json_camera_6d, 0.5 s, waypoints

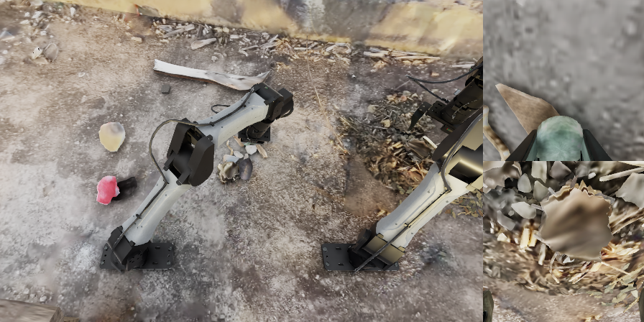R 546 -72 706, -5 53 85, 70 62 -34, 98. L 21 -71 833, -24 29 92, 97 11 22, 29. Camera 733, -2 -46 -89
{"right": {"position": [0.546, -0.072, 0.706], "rotation": [0.708, -0.578, 0.405, 0.704, 0.623, -0.341], "gripper": 0.098}, "left": {"position": [0.021, -0.071, 0.833], "rotation": [0.041, -0.949, 0.313, 0.969, 0.113, 0.218], "gripper": 0.029}}

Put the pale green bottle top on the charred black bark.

{"right": {"position": [0.463, -0.075, 0.694], "rotation": [0.714, -0.615, 0.335, 0.700, 0.631, -0.334], "gripper": 0.098}, "left": {"position": [-0.018, -0.086, 0.766], "rotation": [0.181, -0.920, 0.348, 0.962, 0.240, 0.133], "gripper": 0.022}}
